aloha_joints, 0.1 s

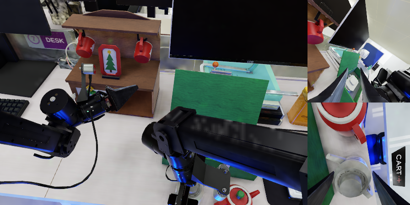R joints 51 113 83 -73 8 153, 212 -74 47, -5 -26 -96, -98 19 0, 83. L joints -11 103 38 82 47 -51, 384 99 227, 51 -84 20, -74 -30 61, 31. Camera -17 -6 607, 68 8 -72, 12 -99 0
[-0.200, 1.796, 0.670, 1.426, 0.813, -0.897, 0.35, 0.896, 1.979, 1.447, -1.279, 0.136, 2.668, 0.95]

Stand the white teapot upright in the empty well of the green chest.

[-0.200, 1.796, 0.670, 1.426, 0.813, -0.897, 0.36, 0.896, 1.979, 1.447, -1.278, 0.136, 2.668, 0.96]
